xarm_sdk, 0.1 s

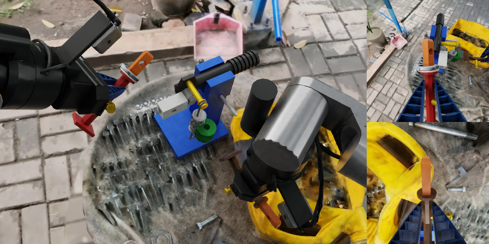R 384 -178 102, 1 -4 -100, -53 85 -4, 16. L 487 84 270, 47 -56 -68, -74 -67 4, 16. Camera 94 1 849, 50 -5 -87, 3 -100 7
right.set_servo_cartesian([384.2, -177.7, 101.8, -177.9, -0.6, -148.3])
right.set_gripper_position(134)
left.set_servo_cartesian([486.7, 83.8, 270.1, 176.9, -47.0, -45.7])
left.set_gripper_position(137)

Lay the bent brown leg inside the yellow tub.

right.set_servo_cartesian([426.3, -233.8, 119.3, -178.1, 0.4, -160.8])
right.set_gripper_position(0)
left.set_servo_cartesian([464.7, 89.2, 241.8, 198.6, -35.1, -60.7])
left.set_gripper_position(1)
